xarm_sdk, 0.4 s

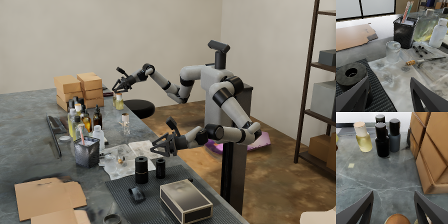R 520 -388 123, 89 0 -46, 0 -100 0, 53. L 566 439 123, 87 -45 -21, -46 -89 0, 53. Base. Camera 1007 1700 758, -35 -87 -34, -93 37 0
right.set_servo_cartesian([519.8, -387.5, 123.3, -179.4, -62.7, -0.4])
right.set_gripper_position(504)
left.set_servo_cartesian([565.7, 438.8, 123.2, -179.7, -77.7, -27.5])
left.set_gripper_position(504)
base.move(0.0, 0.0, 0.0)

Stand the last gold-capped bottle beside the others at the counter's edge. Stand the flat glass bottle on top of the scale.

right.set_servo_cartesian([564.0, -367.3, 129.7, -179.0, -61.4, 0.7])
right.set_gripper_position(505)
left.set_servo_cartesian([572.5, 332.6, 115.8, -183.9, -79.6, -42.3])
left.set_gripper_position(488)
base.move(-0.1, 0.0, 0.0)
